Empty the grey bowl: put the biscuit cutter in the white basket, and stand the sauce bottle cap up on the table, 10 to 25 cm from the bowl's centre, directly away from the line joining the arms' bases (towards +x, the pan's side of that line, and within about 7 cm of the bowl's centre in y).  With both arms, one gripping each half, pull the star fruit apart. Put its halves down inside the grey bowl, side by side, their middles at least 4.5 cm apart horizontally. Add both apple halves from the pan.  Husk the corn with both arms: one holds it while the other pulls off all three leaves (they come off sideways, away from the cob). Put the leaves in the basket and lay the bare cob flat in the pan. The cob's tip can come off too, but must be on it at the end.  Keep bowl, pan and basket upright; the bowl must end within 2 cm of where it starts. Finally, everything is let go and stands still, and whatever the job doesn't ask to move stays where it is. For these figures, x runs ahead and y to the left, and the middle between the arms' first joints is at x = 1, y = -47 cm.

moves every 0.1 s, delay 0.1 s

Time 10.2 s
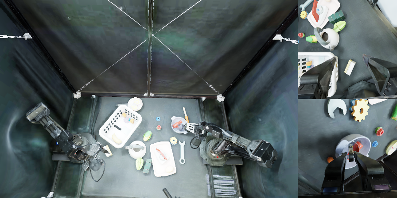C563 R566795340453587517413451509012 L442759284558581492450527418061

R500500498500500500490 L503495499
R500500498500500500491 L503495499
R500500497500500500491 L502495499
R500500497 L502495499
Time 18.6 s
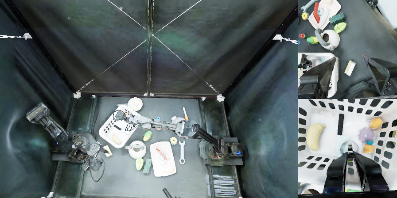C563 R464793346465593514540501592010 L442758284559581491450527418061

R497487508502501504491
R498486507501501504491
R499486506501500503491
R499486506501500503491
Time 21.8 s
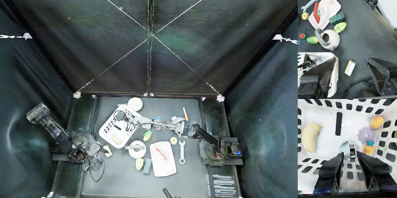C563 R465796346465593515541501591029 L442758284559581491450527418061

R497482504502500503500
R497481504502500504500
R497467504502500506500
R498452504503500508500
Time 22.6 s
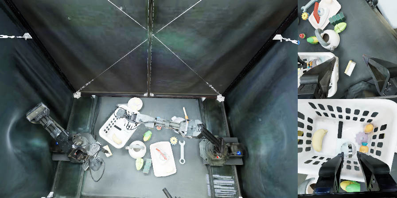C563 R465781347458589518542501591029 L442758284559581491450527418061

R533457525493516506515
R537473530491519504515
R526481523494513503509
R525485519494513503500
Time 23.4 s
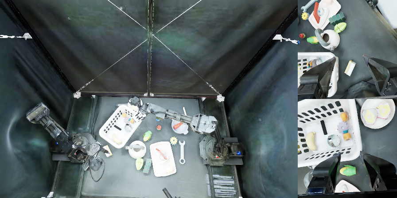C563 R484776358463592515569516570043 L442758284559581491450527418061

R536492517490518501500
R539494519490520501500
R539494517490520502500
R539495514491520501500
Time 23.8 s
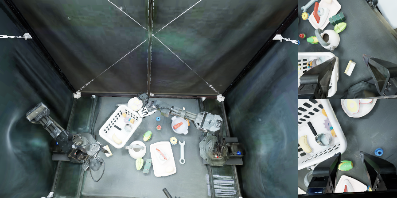C563 R496779362469594510583522550043 L442758284559581491450527418061

R537495511491520501500
R537496511491519501500
R537497509491519501500
R538498508491520501500
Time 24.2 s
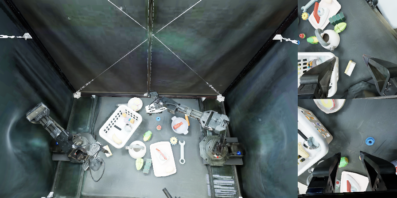C563 R508781364472596505592525529043 L442758284559581491450527418061

R538498505491520501500
R537499504491520501500
R536500503491520501500
R535500502492520501500
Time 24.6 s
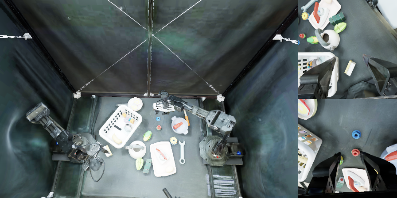C563 R523785365475597498597525498043 L442758284559581491450527418061

R535501500492520501500
R534501498492520500500
R534502497491520500500
R533502496491520500500
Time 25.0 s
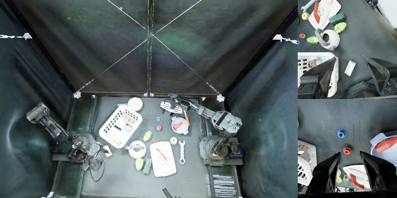C563 R535787363476597492594521472043 L442758284559581491450527418061

R532501494491520500500
R532501493491520500500
R531501491491520500500
R530502490491520499500
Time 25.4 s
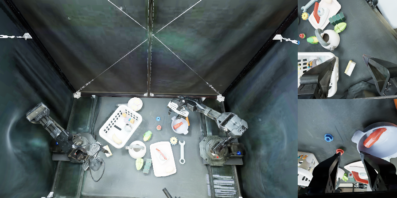C563 R546790360475596486584514447043 L442758284559581491450527418061

R520500494495513500500
R517500494495512500500
R516501493495512500500
R517501493495512500500
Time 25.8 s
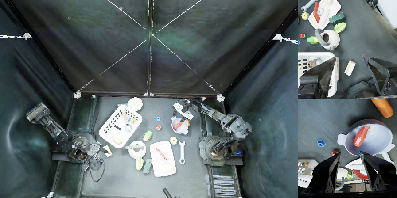C563 R554791356474595482573508432043 L442758284559581491450527418061

R512499497497508500500
R510499498497507500500
R509500497497507500500
R509500497497507500500
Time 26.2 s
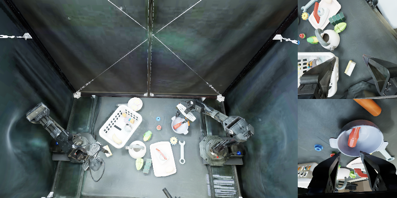C563 R558792354473594480566503425043 L442758284559581491450527418061

R508499497498506500500
R508499497498506500500
R508499497498506500500
R507499498498506500500
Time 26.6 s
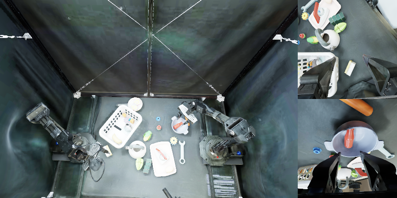C563 R560792352472594479561500421043 L442758284559581491450527418061

R505499500499504500500
R503499501
R502499502
R502498503
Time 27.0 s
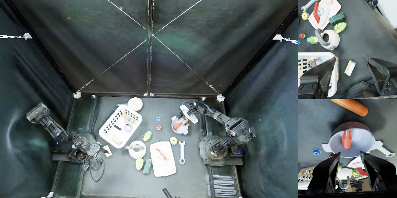C563 R561793351472593478557498418043 L442758284559581491450527418061

R501498502
R501498502
R501498502
R501498502
R501498502
R501499502
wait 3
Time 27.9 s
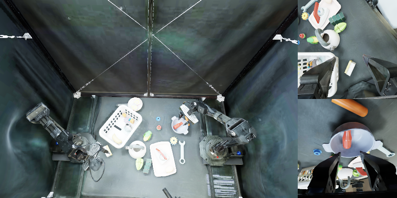C563 R562792352471593479557499418043 L442758284559581491450527418061

R498509500500501501500
R495518500500502501500
R492525499500503500500
R492526498500503500500
R493520497
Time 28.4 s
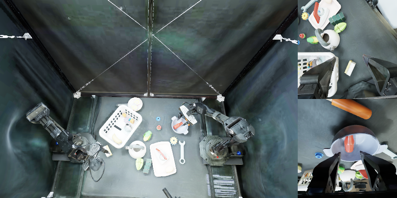C563 R560798352469593481553500415043 L442758284559581491450527418061

R494517497
R494516496
R495515495499499499500
R495513495
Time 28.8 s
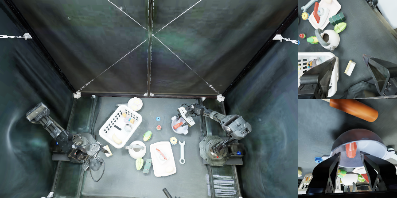C563 R559803352469593481551500414043 L442758284559581491450527418061

R496512495
R497510496
R497510495
R497510495
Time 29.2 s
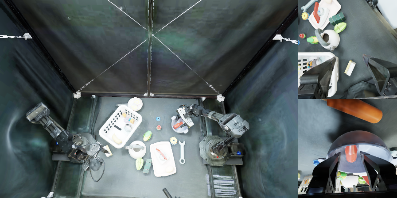C563 R557806352469593481551499414043 L442758284559581491450527418061

R497509495
R498506496
R499504496
R499503496
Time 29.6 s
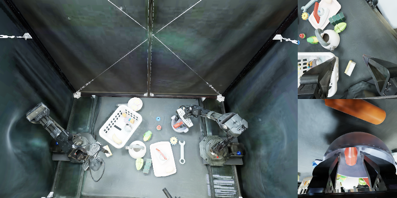C563 R557808351469593481551499414043 L442758284559581491450527418061

R499503496
R499503496500499500460
R499503496500499500460
R499503497500498500470
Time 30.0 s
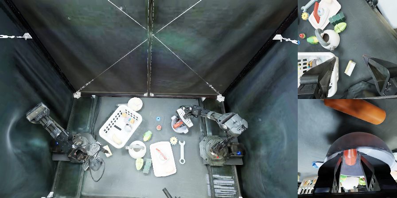C563 R557808351469593481551499414029 L442758284559581491450527418061

R499502496500498500472
R499502497500498500472
R499502497499498500472
R500502497
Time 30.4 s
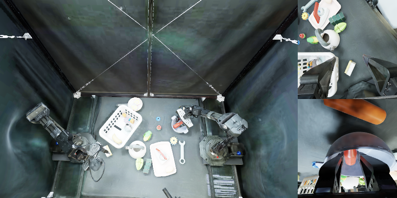C563 R557808351469593481551500414028 L442758284559581491450527418061

R500503497
R499502498
R500502497
R500502497
R500502498
R499502498
R500502498
R499502498
R499502498
R499502498
R499502498
R500502498
R500502498
R500502498
R500502498
R499502498
R500502498
R499502499
R500502498
R500502498
R499502499
R499502499
R500502498
R498488499
R496474500
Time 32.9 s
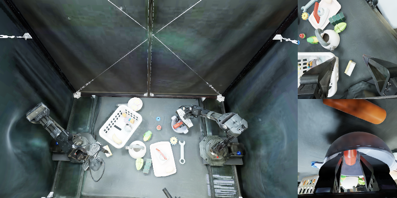C563 R557808350469593480551499414028 L442758284559581491450527418061

R494458503
R493451503
R497452503502497499490
R500455503502496496490
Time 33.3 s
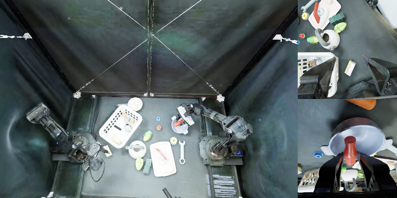C563 R556796351470593479551497414028 L442758284559581491450527418061

R505469506502495489490
R508480509502494484490
R509491513502493481490
R509498515503493479490
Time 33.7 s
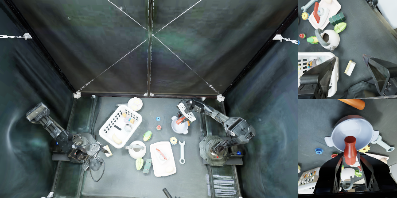C563 R559786352484596478554490417028 L442758284559581491450527418061

R508502517504494479490
R507503519505495479490
R506503521506495480490
R506502523507495480490
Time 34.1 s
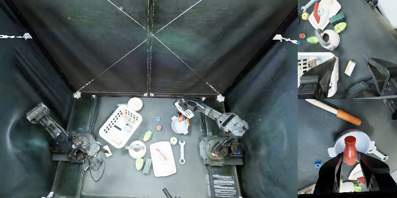C563 R563788358510598481555479419028 L442758284559581491450527418061

R504500524508496480490
R503499524509496480490
R501497525510496480490
R500497525511497481490
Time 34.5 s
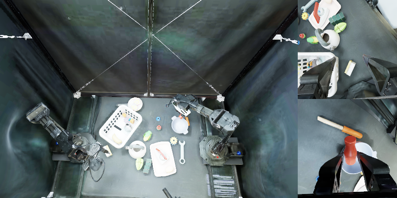C563 R565789365534593489552471420028 L442758284559581491450527418061

R498494526513497482490
R497493526513497482490
R495491526515497482490
R493490525516497483490
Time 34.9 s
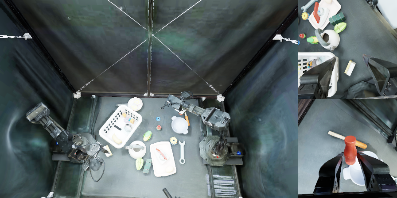C563 R566789373555584502548470418028 L442758284559581491450527418061

R490488523517498484490
R488487523517498485490
R487487522518498486490
R485487521519497486490
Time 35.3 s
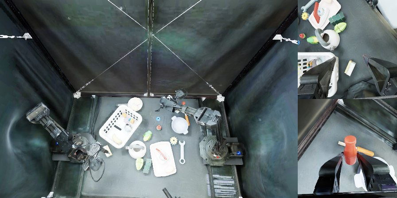C563 R564787381570569516544476414028 L442758284558581491450527418061

R483488520520497487490
R481489519520497487490
R480494518521497488490
R479498518521497489490
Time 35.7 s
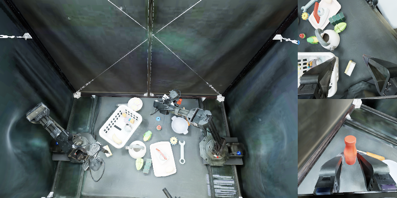C563 R559785387580552531543487411028 L442758284558581491450527418061

R482510516517497493490
R486518513512497496490
R491514510508498498490
R493512508505499500490
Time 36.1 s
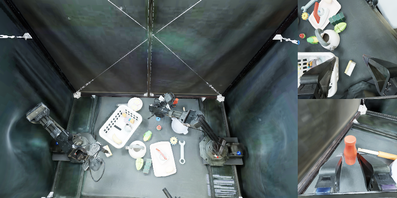C563 R555792392583538540544497410028 L442758284558581491450527418061

R495511506503499501490
R496510506
R496508505
R496503504503499501490
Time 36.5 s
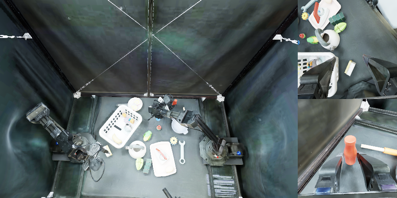C563 R554798393583537541545497411028 L442758284558581491450527418061

R497501505503500501490
R498501505
R498501505503500502490
R498501505503500502490
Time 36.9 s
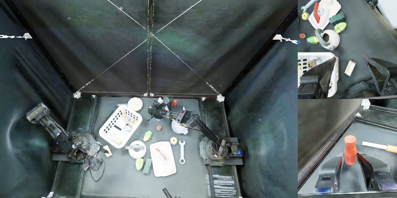C563 R554801393583537541545497411028 L442758284558581491450527418061

R499501505
R499499505
R499497504
R498494504
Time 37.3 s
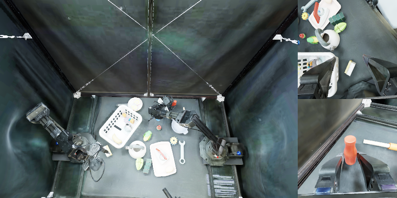C563 R554803394583537542545498411028 L442758284558581491450527418061

R498494503
R498494503
R498493503
R498493503
R498493503
R498493503
R498493503
R499493503
R499495502
R499496502
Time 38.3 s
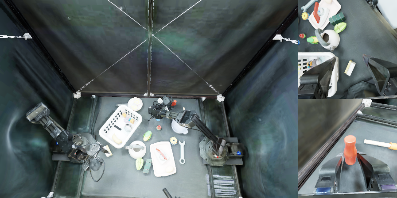C563 R554803394583537542545499411028 L442758284558581491450527418061

R499496501
R499496501
R500496501
R500496501
R499496501
R499496501
R499496501
R500496501
R500496501
R499497501
R500496501
R499497501
R499497501
R500500501501500499490
R500502501502499498490
R501504500502499497490
R501507500502499497490
R501509499502499496490
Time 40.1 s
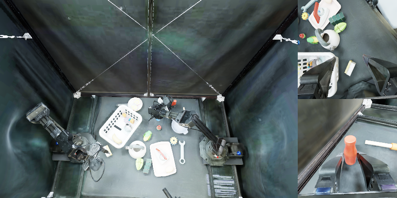C563 R554803395583535543545501411028 L442758284558581491450527418061

R500509498502499497490
R500506498
R499503498
R499504498
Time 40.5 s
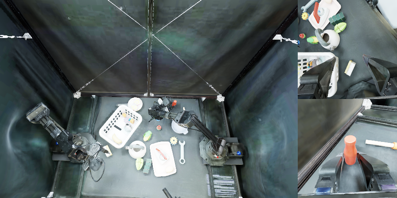C563 R555805395584532544545502411028 L442758284558581491450527418061

R499504498
R499504498499500499518
R499504498499500499518
R499504498499499499516
R498502498
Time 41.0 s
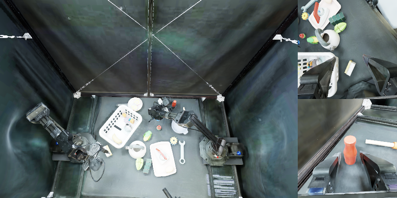C563 R555805395584531543545502411044 L442758284558581491450527418061

R498502498
R499502498
R499502498
R499502498
R499502498
R499501498
R499502498
R499502498
R499501498
R499502498
R499502498
R499501498
R499501498
R499501498
R499502498
R499501498
R499501498
R499501498
R500502498
R499501498
hold
R500502499
R500502499
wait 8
R495489498
R492478496
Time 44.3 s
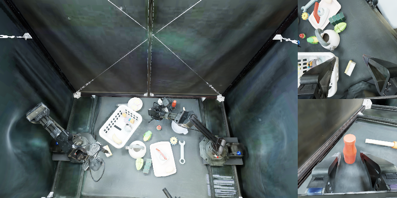C563 R555806395584531544546501411045 L442758284558581491450527418061

R488465493499500501500
R485455492498500503500
R488450489492498505512
R491449485487496506512
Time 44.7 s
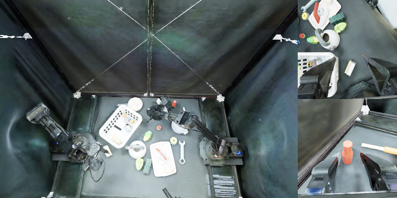C563 R552797392585531543547495412047 L442758284558581491450527418061

R494453482484495507507
R495459479482494507500
R494467477482493506500
R492472475482492506500
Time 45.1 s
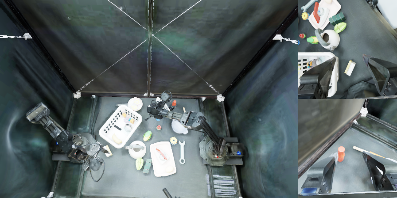C563 R550783386580544541553479418056 L442758284558581491450527418061

R489479472482492505500
R487482472482491505500
R486485471483491505500
R486485471483490506500
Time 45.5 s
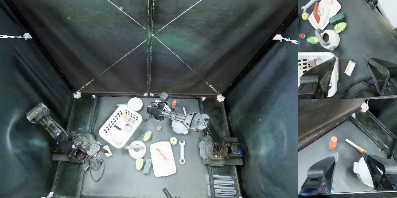C563 R546778377574556537563463431056 L442758284558581491450527418061

R485484471483490506500
R485484471483489506500
R486483471484489506500
R485482472484489506500
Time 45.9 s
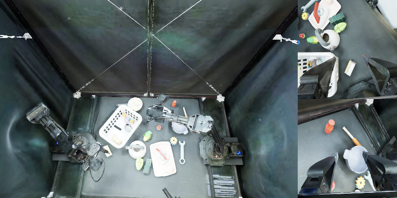C563 R542776368568565533571453448056 L442758284558581491450527418061

R485481472484488507500
R486482472485488507500
R486481471485487508500
R486480471485487507500
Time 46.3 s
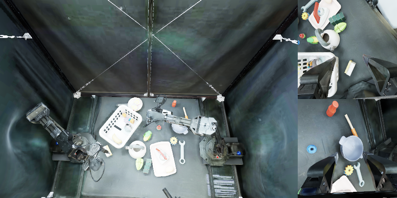C563 R538771357560575527580446473056 L442758284558581491450527418061

R487481473487488507500
R489482475488489507500
R492486484487484503500
R494489493486479500500
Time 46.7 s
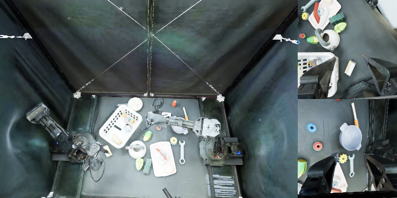C563 R535768347553582523584446496056 L442758284558581491450527418061

R496492499480467495500
R496492500474458492500
R496493500471453491500
R496493500471452490500
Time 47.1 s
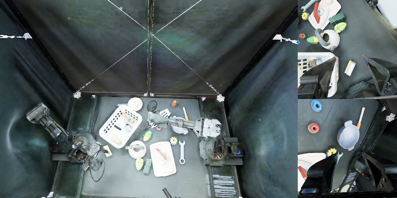C563 R534767346552583522568444548056 L442758284558581491450527418061

R496494500471452490500
R495495500471452490500
R495496500471452490500
R495497499471451490500
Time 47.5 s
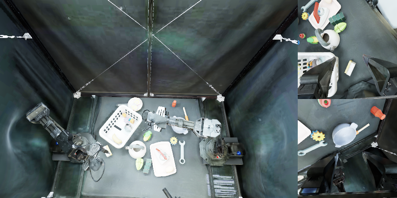C563 R534766346552583522514467593056 L442758284558581491450527418061

R496497499476460492500
R496497499482469494500
R487500488486479499500
R478503476488484503500
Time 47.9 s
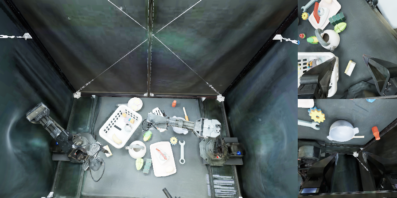C563 R534766346551583522466496594056 L442758284558581491450527418061

R477503475490489505500
R475504472490489506500
R474505469489488506500
R476504472490489505500
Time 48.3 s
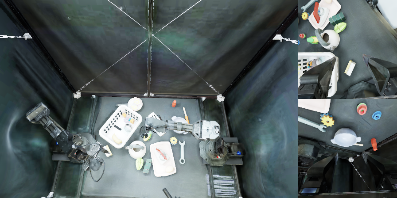C563 R527768338546587519452506588056 L442758284558581491450527418061

R475504468490488506500
R475504466489487506500
R477503469490489506500
R478502466490488505500
